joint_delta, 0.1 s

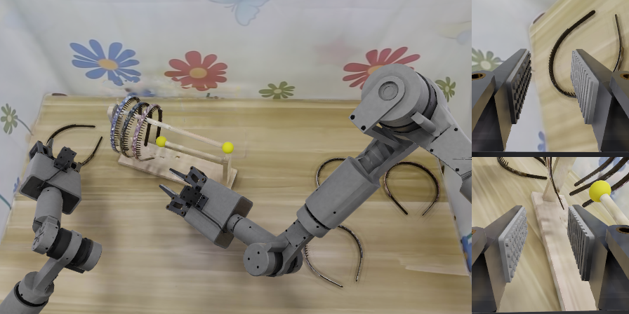R joints 3 108 -25 -92 2 66 105, 383 157 113, 56 71 -42, 82 -46 33, 30. L joints 80 108 -63 -117 49 93 1, 438 415 121, 76 37 -54, -13 -72 -68, 30. Camera 29 -3 878, 48 4 -87, 7 -100 0

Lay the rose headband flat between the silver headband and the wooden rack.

R445508512543411519474502 L498503504504507502498502
